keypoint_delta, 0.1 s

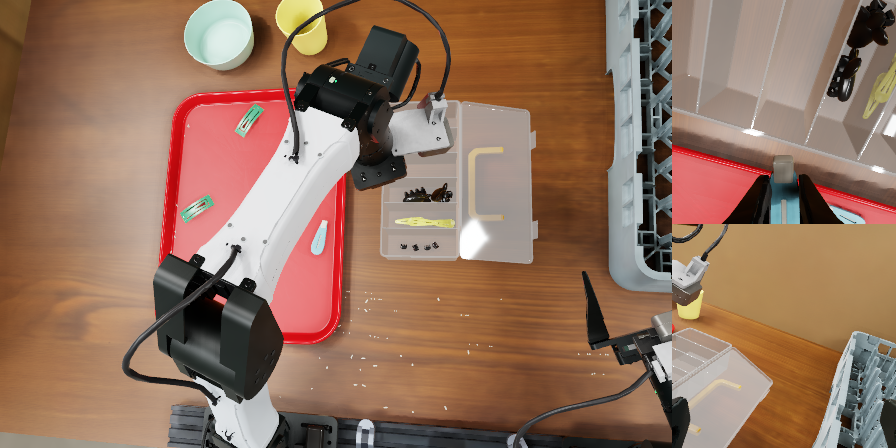R 201 663 77, -29 2 96, 93 -22 29, 94. L -80 754 243, 3 100 8, 25 7 -97, 16. Camera 869, -18 96 20, 98 18 0

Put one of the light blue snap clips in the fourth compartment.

R500500500 L533501511499500501511501494
